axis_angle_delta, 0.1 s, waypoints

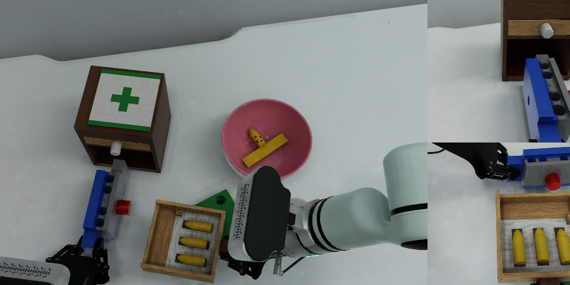R 266 -55 92, 18 47 -86, 94 -35 0, 18. L 318 149 45, 73 -24 -64, -30 -95 0, 19. Camera 96 1 806, 42 -8 -90, -18 -98 0

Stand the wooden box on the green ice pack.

right position: 0.0 0.0 0.0; rotation: 0.12 -0.46 0.88 0.3; gripper: 0.0
left position: 2.9 -1.0 0.1; rotation: -0.06 0.21 0.98 0.2; gripper: 0.0
